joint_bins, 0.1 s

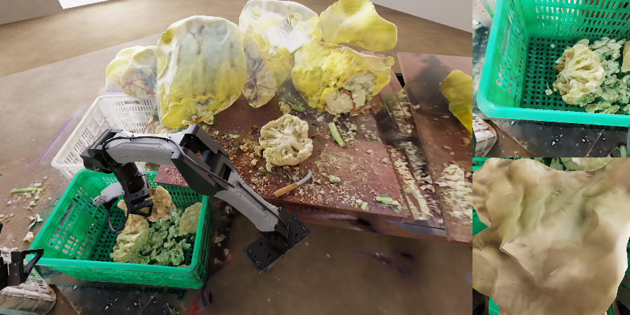R joints 41 132 118 -81 -7 -42, 309 69 412, -14 4 -99, 98 -13 -15, 84. L joints 43 85 67 -60 40 70, 286 352 504, 56 -35 -75, -52 -85 1, 98. Camera -111 7 1042, 52 -35 -78, -55 -83 1

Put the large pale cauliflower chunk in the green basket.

128 132 118 142 128 128 113 128 128 128 128 128 128 255
